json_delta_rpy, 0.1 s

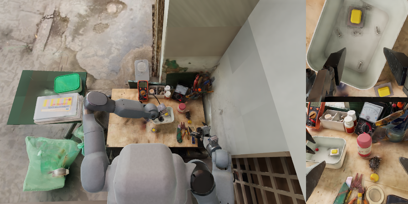R 295 -320 260, 78 25 -58, 29 -96 -2, 101. L 397 -98 100, 13 -28 -95, -87 -48 2, 54. Camera 60 -19 1337, 35 -1 -94, -2 -100 0

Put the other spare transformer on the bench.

{"left": {"position": {"x": 2.9, "y": -4.2, "z": -1.3}, "rotation": {"roll": -1.1, "pitch": -0.4, "yaw": -1.6}, "grip": 0.54}}
